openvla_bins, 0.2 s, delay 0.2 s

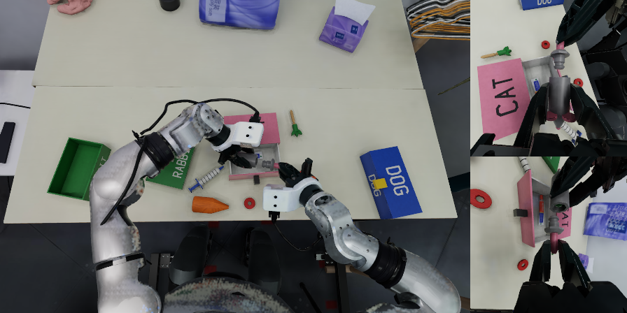R 109 27 595, -35 -46 82, -3 -86 -50, 11. L 34 6 608, 61 48 63, -23 87 -44, 30. Camera 691, 3 -27 -96

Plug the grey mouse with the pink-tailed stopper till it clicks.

128 128 128 128 128 129 0 128 128 128 128 128 128 0
